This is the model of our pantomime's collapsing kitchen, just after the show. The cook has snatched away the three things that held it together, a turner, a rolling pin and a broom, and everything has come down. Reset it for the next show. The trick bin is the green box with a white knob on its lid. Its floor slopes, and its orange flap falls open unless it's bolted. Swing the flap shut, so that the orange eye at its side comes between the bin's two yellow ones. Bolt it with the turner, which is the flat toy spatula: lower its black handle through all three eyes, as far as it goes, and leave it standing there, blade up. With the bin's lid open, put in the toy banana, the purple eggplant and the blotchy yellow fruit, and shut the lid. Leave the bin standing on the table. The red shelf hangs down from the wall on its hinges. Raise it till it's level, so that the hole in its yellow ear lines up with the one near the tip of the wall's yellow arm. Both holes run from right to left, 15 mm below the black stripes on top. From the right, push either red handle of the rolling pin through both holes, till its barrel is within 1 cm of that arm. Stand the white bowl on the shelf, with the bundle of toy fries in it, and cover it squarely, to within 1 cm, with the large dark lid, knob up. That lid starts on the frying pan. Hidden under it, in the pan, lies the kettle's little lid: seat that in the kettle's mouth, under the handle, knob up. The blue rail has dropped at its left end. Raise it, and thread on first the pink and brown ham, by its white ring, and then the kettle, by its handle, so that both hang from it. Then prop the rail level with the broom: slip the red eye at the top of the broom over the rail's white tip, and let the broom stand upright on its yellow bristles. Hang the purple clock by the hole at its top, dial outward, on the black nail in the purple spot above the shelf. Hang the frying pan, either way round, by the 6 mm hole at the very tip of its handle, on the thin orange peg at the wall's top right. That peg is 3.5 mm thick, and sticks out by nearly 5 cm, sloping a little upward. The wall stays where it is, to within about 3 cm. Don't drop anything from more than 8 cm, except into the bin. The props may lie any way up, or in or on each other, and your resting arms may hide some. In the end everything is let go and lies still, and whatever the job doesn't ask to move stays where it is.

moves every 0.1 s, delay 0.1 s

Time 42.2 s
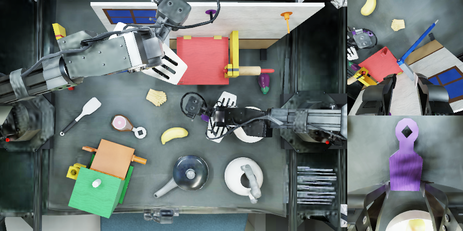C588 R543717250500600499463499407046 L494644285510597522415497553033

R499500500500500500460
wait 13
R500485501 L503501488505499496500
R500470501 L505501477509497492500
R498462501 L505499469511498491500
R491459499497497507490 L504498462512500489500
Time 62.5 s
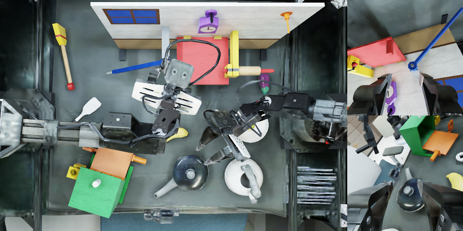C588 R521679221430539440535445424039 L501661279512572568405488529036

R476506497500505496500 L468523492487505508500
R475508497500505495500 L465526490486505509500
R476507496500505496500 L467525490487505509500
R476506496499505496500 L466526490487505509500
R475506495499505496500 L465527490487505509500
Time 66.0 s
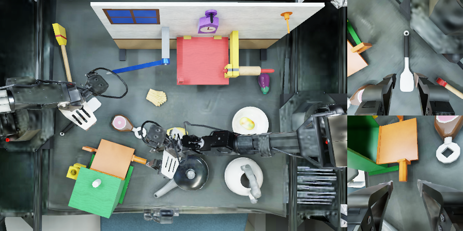C588 R485705217429567477475446420039 L431701254485598485431500572034

R495487495500498503500 L494507497498499504500
R494486495501498504500 L494507497498498504500
R496488496500499503500 L494507497498499504500
R497490497 L495506497498499503500
R498491498 L497504498499499502500
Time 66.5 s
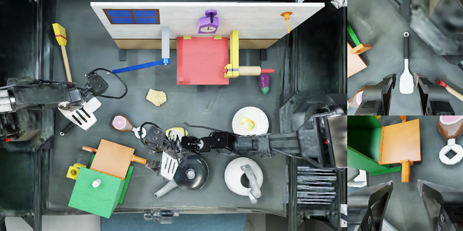C588 R484704216429566476477445419039 L430702253483597484430500572034

R498493499 L498502500
R499496500
hold
hold
hold
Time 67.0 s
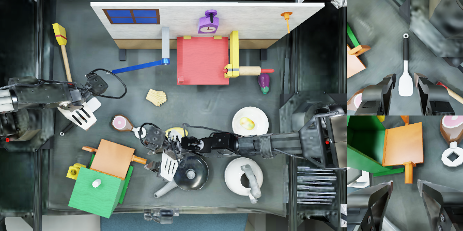C588 R484703215428565476477445420039 L430703253483597484430499572034

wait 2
R495508498 L499510499
R492514497 L498518497
R492520497 L497520497
R496519498 L499513497
R497518498 L499511498
R497518498 L498511497
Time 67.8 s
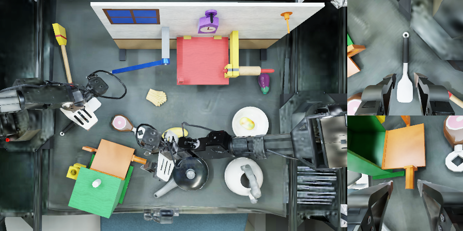C588 R480705215427564476479445420039 L429710253483597483429499571034

R497518498 L499511497
R498516498 L499509497
R498516498 L499508497
R499515498 L498508497
R499515499 L499508497
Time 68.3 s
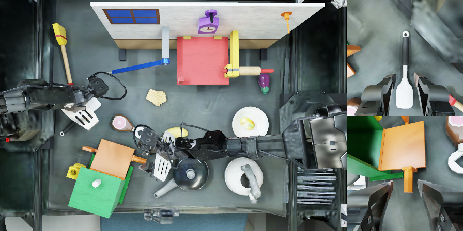C588 R478708214427564476478445420039 L428714252483597483429499570034

R499514499 L499506497
R500512499 L499503497
R502510499 L499501498
R502509499 L500501498
R503510499 L500500498
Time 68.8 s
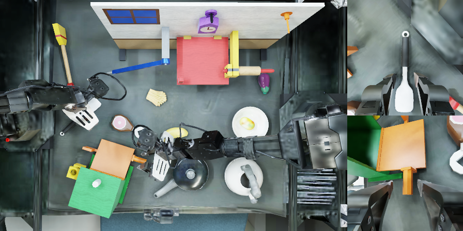C588 R477709214427564476478444420039 L428715252483597483429499570034

R502509500 L500500498
R502507500 L500500498
R502505500
R501503500
hold
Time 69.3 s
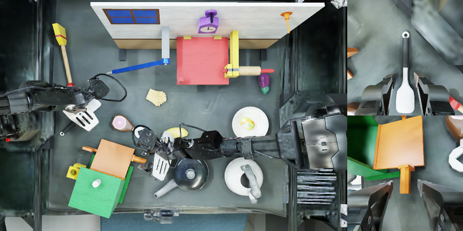C588 R478712214428565476478445420039 L428715252482597484430499571034

hold
hold
R501500500500500500462 L500500500500500500466
R501500500500500500462 L500500500500500501466
R500500500500500500476 L500500500500500500479
R500500500500500500484 L500500500500500500492
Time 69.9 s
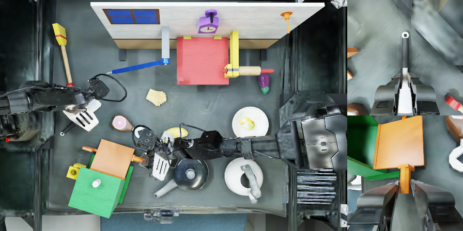C588 R478712214428565476478445420017 L428715252482597484430499571008

R501500500500500500484 L501500501500500500492
R500500500500500500484 L501499500500500500492
L500500500
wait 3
R501497501506500499490 L500485500
R501493501511501498490 L500470501
R501491501513501497490 L502464501
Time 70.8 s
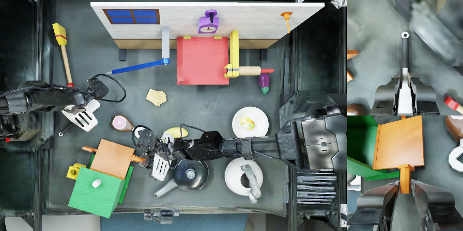C588 R478711214428566479476449417017 L426712251481597483430499572008

R501491501515501497490 L508461497504501496492
R501490501516501498490 L511460494508502494492
R500488501517499499490 L512462491509504493492
R499486501519499499490 L514464487512507491492
R500485500521499498490 L516466484515508488492
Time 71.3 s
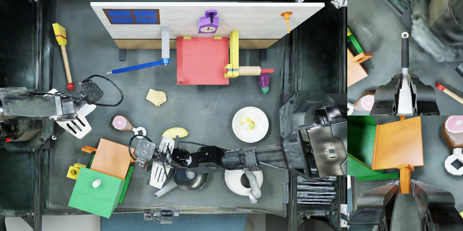C588 R478708214431573495473467410017 L429696248486599494432495574008

R499483499522499497490 L517468481517510485492
R499483498523499497490 L517469481517510484492
R498483497522500497490 L516471481516509483492
R498484496522500497490 L515472481515509482492
R497485494521500497490 L514473481514509481492
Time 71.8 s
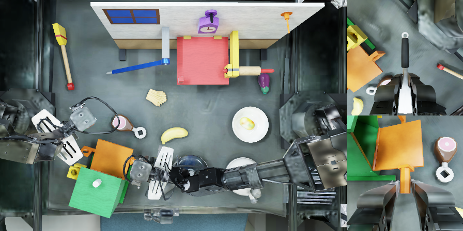C588 R478703214435574516472496404017 L433686241505598518440489579008

R497486494521500497490 L513474481514509481492
R497486494521499497490 L512475482513509480492
R497487493522499497490 L511475482512510479492
R496487492522499497490 L510475482510509478492
R496488491522498497490 L509475482510509478492
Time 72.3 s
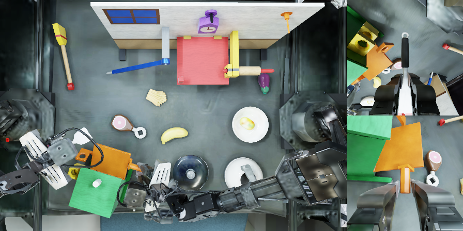C588 R477698212439568540474530408017 L436676232537586535448488585008

R496489492522498497490 L507477484509509478492
R497490491522498496490 L505479485509509478492
R496490490521499496490 L503480487508509478492
R497490489521499497490 L502481488508509478492
R496491489521498497490 L501481488508510478492
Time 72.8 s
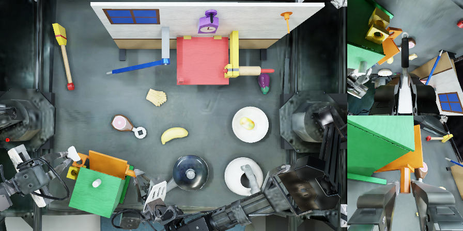C588 R476694209441558556479556420017 L437668225564567537455493589008

R496492488521498497490 L500481487508510478492
R496492488521498496490 L498483483506510477492
R497494488519498497490 L496485481505510479492
R498495492513499498490 L497490486504508485492
R498496494509500499490 L497495488503506489492
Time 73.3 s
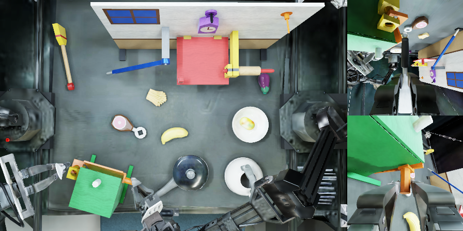C588 R474691205441541570486580442017 L435661217587540529469498595008

R499498496507500499490 L498498489502504491492
R499497496506500500490 L497500488501504492492
R499497497505500500490 L497500490501504493492
R499498497505500500490 L498499491501503493492
R499497497504500500490 L498500492501503494492
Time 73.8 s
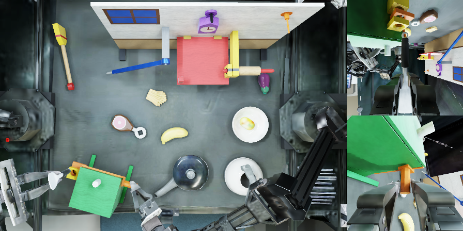C588 R474691203441535573489585449017 L434661213592532525474500597008

R499497498504500500490 L498499492501503494492
R499499498504500500490 L498500492501503494492
R500498499 L499499495501502495492
R500498499 L500498498501501497492
R500498499 L501498500
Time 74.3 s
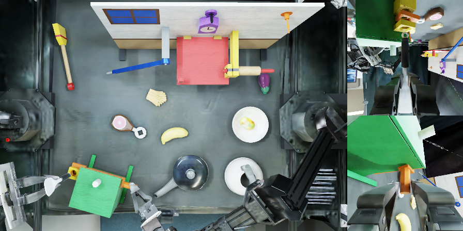C588 R473691203441533574489588453017 L433662210594527522477501597008

L501498500
R500498499 L501498500
L501498500
R500498499
R500497499
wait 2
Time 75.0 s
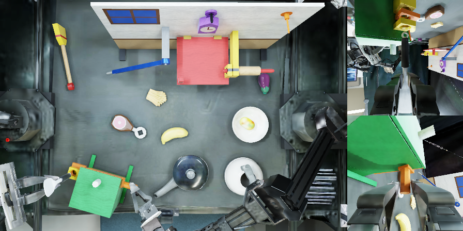C588 R473691203441532574489588453017 L433661210594526522477501597008

R500498499
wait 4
L500504499502500499492
L500508499503500497492
L500511499
L500512499
L500515500
L500518500
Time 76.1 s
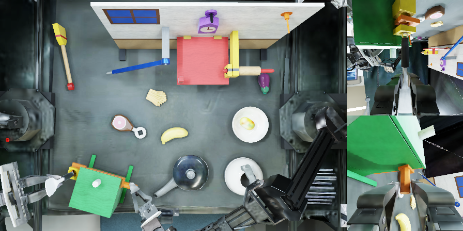C588 R473691203441532574489588453017 L433666210595522523477499597008

L500520500
L500520500
L499518500
L499512500
L499510500
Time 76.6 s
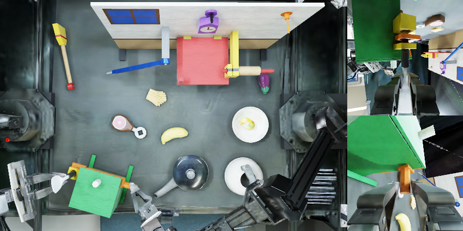C588 R473691203441532574489588453017 L433672210595522523477499597008

L499509500
L500510500
L500510500
L499510500
L499510500
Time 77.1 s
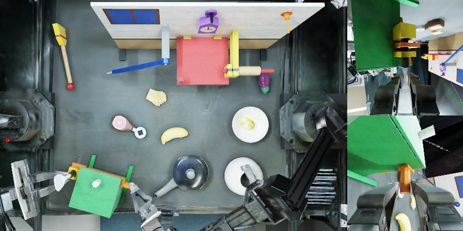C588 R473691203441532574489588453017 L433676210595522523477498597008

L499506499
L499503500
L499502500
L499502500
L499502500
L499502500
L499502500
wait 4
R500501500500500500520 L500502500499500501522
R500500499500500500520 L500502500500500501522
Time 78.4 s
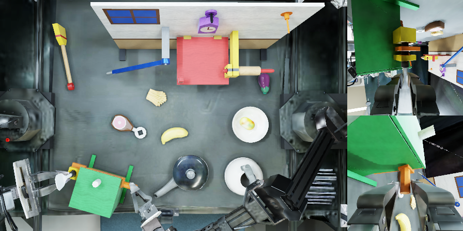C588 R473690203441532574489588454020 L433678210595522523477499597012

R500500499499500500516 L500501501500500501517
R500502502 L501499501
R499502505 L501499501
R499501505 L501498501
R499500503 L501498501
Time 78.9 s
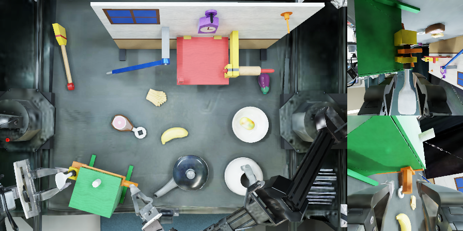C588 R474690201440532573490588454035 L433679209595523522477499597029

R506497494 L488490499
R513492485 L476482496
R516490479 L471480491
R521487478497497501500 L473475489496497503500
R524485483493494501500 L476470489494494506500
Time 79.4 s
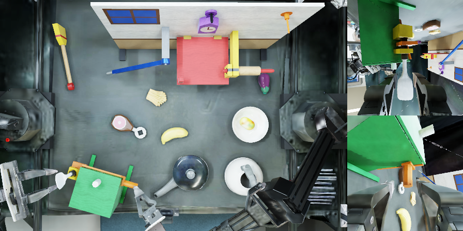C588 R478690198441533574490588453035 L425672209594523524476498597029

R518488491494495501500 L483476491494495506500
R516493502491493500500 L495477492491492508500
R517501510489492500500 L504476492489489511500
R516504517486489501500 L512474494486486514500
R515509524485489501500 L515473495485485514500
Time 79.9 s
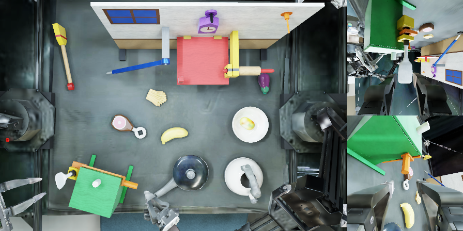C588 R486688197432542560495579439035 L423662207586539532463504593029

R513512529485489501523 L517474495485485514500
R512513531486489501523 L517474494485486514500
R513515529486489500514 L519476495484487514510
R514516528486489500500 L520478495483487514510
R514516527485489499500 L523482496483487513506
